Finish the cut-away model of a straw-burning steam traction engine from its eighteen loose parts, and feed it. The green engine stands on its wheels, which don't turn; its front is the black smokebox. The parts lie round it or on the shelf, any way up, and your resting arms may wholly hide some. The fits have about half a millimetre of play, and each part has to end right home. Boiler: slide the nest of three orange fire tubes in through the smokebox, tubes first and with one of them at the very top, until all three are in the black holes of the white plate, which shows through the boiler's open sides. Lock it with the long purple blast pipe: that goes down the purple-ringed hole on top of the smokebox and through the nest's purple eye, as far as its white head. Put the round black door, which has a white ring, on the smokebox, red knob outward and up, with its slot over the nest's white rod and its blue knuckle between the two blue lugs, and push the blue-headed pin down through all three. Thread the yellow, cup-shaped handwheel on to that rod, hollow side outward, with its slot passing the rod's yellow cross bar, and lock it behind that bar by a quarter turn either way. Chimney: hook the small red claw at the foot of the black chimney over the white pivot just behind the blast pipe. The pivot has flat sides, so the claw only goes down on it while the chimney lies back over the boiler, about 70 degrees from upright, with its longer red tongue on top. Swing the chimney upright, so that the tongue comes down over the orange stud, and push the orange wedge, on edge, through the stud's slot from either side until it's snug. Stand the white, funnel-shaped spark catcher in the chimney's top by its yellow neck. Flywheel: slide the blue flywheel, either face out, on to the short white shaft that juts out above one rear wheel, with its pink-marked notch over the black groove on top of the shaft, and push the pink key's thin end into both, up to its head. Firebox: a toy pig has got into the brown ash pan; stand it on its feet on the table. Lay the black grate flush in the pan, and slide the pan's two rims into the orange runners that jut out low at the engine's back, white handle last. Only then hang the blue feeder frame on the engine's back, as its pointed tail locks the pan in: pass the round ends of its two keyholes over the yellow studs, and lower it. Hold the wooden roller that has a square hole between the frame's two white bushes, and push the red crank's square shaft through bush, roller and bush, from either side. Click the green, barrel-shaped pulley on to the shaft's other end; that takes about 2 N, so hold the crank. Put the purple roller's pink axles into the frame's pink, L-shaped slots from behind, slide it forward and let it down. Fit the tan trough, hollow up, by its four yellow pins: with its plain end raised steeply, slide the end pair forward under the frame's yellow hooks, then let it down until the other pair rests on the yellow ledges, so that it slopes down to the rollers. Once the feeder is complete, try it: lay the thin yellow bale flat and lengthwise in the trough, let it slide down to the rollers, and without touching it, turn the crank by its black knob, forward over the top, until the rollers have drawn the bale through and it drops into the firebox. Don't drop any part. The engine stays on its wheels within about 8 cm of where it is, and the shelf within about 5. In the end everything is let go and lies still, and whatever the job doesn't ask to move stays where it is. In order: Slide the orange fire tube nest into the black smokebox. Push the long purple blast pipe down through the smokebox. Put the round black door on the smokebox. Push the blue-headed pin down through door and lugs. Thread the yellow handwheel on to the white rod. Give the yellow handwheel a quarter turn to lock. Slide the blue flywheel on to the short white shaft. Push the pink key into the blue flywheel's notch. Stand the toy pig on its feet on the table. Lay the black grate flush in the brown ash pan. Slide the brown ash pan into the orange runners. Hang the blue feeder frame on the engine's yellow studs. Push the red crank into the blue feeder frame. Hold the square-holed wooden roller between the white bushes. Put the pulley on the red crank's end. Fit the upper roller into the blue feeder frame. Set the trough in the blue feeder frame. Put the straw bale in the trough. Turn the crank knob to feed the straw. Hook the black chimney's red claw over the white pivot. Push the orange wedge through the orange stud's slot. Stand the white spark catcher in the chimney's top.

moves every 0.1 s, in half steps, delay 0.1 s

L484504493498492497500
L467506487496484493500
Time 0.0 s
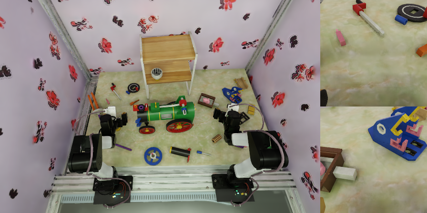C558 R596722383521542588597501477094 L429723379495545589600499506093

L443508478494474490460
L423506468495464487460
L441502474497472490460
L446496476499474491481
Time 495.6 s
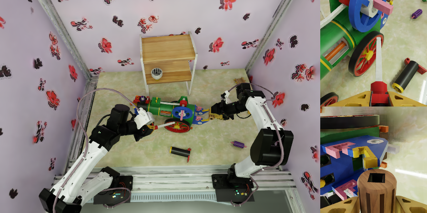C558 R564699362432572512571569488030 L490676335577555533541498409014

R497502499
R497504499
R495504499
R496504500
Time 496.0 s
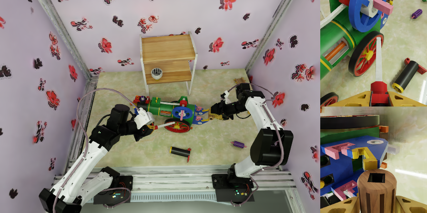C558 R564699362432572512571569489030 L490676335577555533541498409014

R492506502
R489508502
R489510502
R489512502
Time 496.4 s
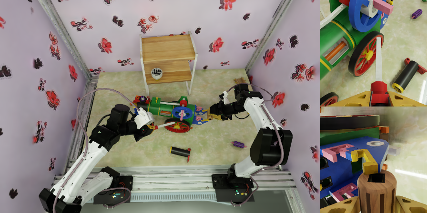C558 R562701363432572512571569489030 L490676335577555533541498409014

R492508502
R490508503
R488508503
R489508502
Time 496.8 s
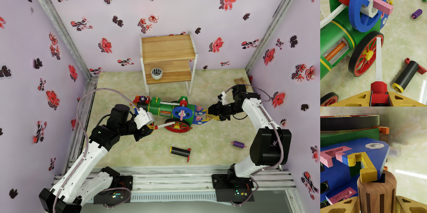C558 R561703363432572512571569489030 L490676335577555533541498409014

R489508502
R489508502
R491508501
R491508501
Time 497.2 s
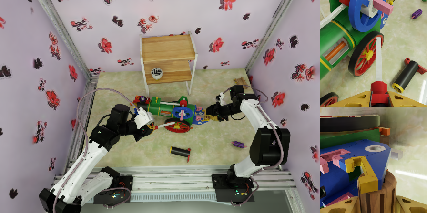C558 R559704363432572512571569489030 L490676335577555533541498409014

R489508502
R491508501
R488508500
R488510500
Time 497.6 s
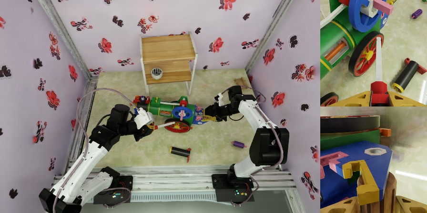C558 R558706363432572512571569489030 L490676335577555533541498409014

R490510499
R488510500
R489510502
R490510499
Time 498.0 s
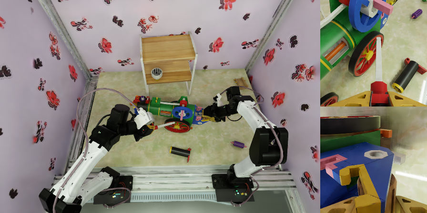C558 R556707364432572513571569489030 L490676335577555533541498409014

R488512500
R488514500
R488514500
R488514500
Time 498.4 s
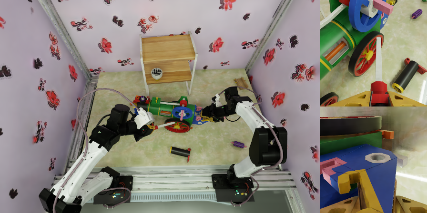C558 R555708364432572513571569489030 L490676335577555533541498409014

R488516500
R490516499
R488518500
R488518500
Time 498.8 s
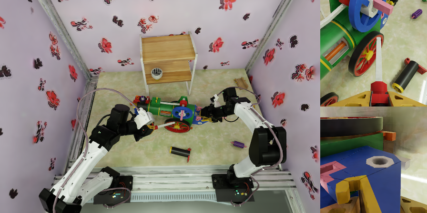C558 R553710364432572513571569490030 L490676335577555533541498409014

R490516499
R495512499
R498508497
R498508497
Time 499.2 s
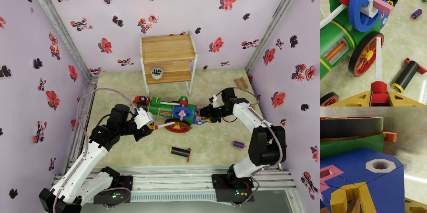C558 R552711365432572513571569489030 L490676335577555533541498409014

R498508497
R499508498
R499508498
R501506497
hold
